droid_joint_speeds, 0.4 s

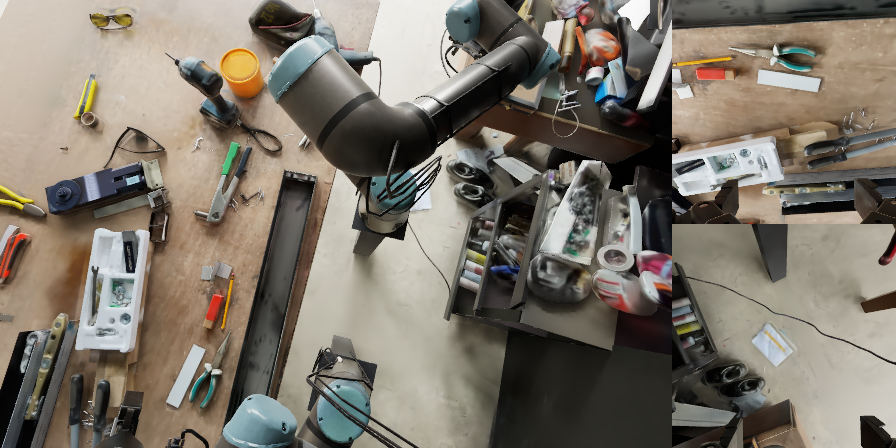R joints -37 -104 120 -108 -89 -12, -120 -649 1076, -1 -4 -100, 91 -42 1, 88. L joints 73 -125 113 -103 -81 -16, 377 328 1266, 45 3 -89, -2 100 2, 88. Camera 76 28 1942, 5 -19 -98, -97 -24 0

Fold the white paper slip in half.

[-0.24, 0.53, 0.22, -0.67, -0.01, 0.44, 0.00, 0.00, 0.00, 0.00, 0.00, 0.00, 0.00, 0.00]
